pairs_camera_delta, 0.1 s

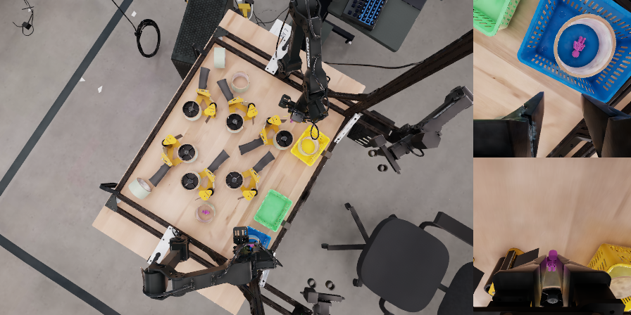R 256 -180 1051, -14 35 93, 91 42 -3, 11. L 20 354 946, 2 6 100, 6 100 -6, 32. Camera 1090, 0 -8 -100

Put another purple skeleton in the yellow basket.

R: position x=+29 y=+46 z=-32 rotation rx=+3.6 ry=+1.0 rz=-4.5 grip=-11 | L: position x=-51 y=-37 z=+4 rotation rx=+1.2 ry=+1.4 rz=-6.5 grip=+13
